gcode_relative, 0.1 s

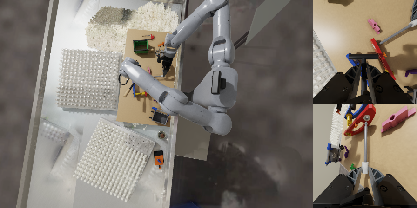R 309 -114 114, 13 73 -67, 14 -68 -71, 15. L 501 -51 154, -2 0 -100, -94 35 2, 12. Camera 334 175 1167, 1 -7 -100, -99 -10 0

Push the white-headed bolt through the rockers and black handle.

T1 G91 G1 X1.2 Y-0.2 Z0.9 A0.0 B0.0 C0.0 S0.0
T2 G91 G1 X0.3 Y0.5 Z-3.6 A0.0 B0.0 C0.0 S0.0
